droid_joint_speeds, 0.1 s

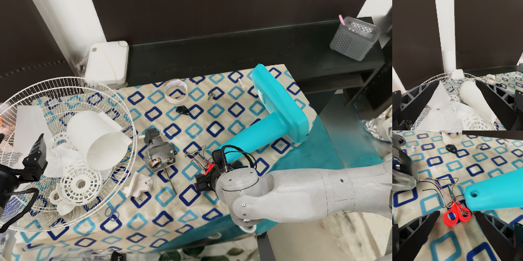R joints -41 -38 1 -123 102 9 -70, 366 -110 14, 56 5 -82, 9 -100 0, 76. L joints 93 -79 -122 -128 0 50 -48, 456 302 255, 93 -27 -27, -28 -96 0, 82. Camera 104 12 778, 47 -12 -87, -25 -97 0

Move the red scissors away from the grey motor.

[0.00, 0.02, 0.01, 0.00, 0.05, 0.04, 0.02, 0.57, 0.00, 0.00, 0.00, 0.00, 0.00, 0.00, 0.00, 0.00]
